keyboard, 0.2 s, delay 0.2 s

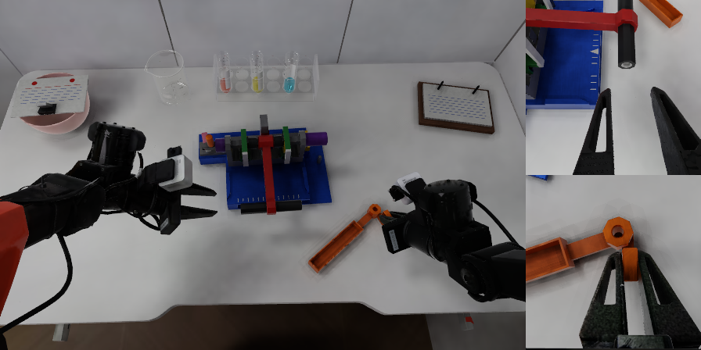R 240 662 249, -25 78 58, 91 0 40, 10. L -90 570 239, 87 48 8, 9 0 -100, 28. Camera 696, 0 89 46, 100 0 0

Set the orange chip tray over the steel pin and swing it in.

R> a11 r7 w3 k1 q7 l2 x10 L> x1
